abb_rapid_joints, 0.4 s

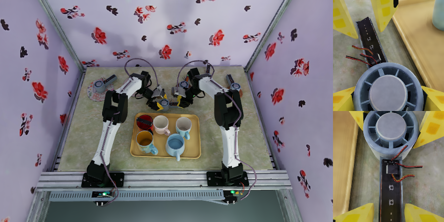R joints 17 130 101 -52 -33 -71, 423 -84 55, -2 56 -83, 100 1 -2, 31. L joints -19 151 126 -66 58 91, 425 9 43, -28 -80 -53, -94 33 0, 59. Camera -168 2 960, 51 -1 -86, -1 -100 1
T_ROB_R: MoveAbsJ [16.8,129.7,101.1,-51.8,-32.7,-71.1], vmax, fine, tool0;
T_ROB_R: g_MoveTo 30.7;
T_ROB_L: MoveAbsJ [-18.8,151.1,126.4,-65.8,57.9,91.0], vmax, fine, tool0;
T_ROB_L: g_MoveTo 58.7;

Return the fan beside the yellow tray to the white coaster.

T_ROB_R: MoveAbsJ [16.7,129.8,101.6,-52.1,-32.7,-71.1], vmax, fine, tool0;
T_ROB_R: g_MoveTo 0.0;
T_ROB_L: MoveAbsJ [-18.8,151.7,127.5,-67.0,57.3,91.3], vmax, fine, tool0;
T_ROB_L: g_MoveTo 18.5;
